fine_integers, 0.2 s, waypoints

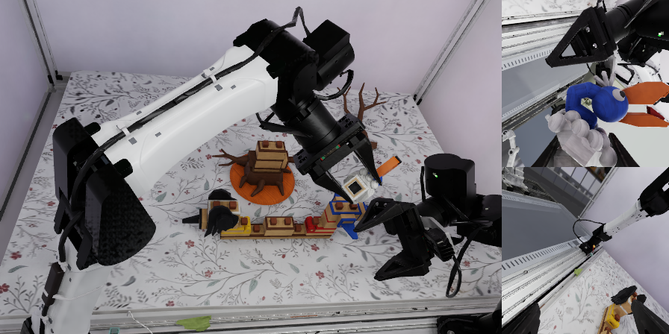R 107 -102 192, -41 90 -16, 69 42 59, 89. L 147 -38 324, -51 -69 -52, 28 -70 66, 43. Camera -122 206 699, 62 -18 -77, -10 -98 15
10714,-10220,19182,-4769,-18643,-12740,8905,14736,-3849,32392,22146,600,-7671,4337

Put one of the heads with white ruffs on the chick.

11324,-9629,19503,-4807,-18940,-13129,8944,13670,-3645,33973,21116,-2357,-5730,3024
